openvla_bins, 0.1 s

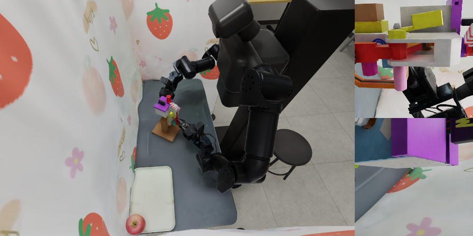R -101 -56 997, -42 91 -2, -88 -39 27, 0. L 11 21 977, -67 -60 43, 74 -55 38, 0. Camera 956, 0 -56 -83

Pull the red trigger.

129 128 126 128 128 128 0 128 128 129 128 128 128 0
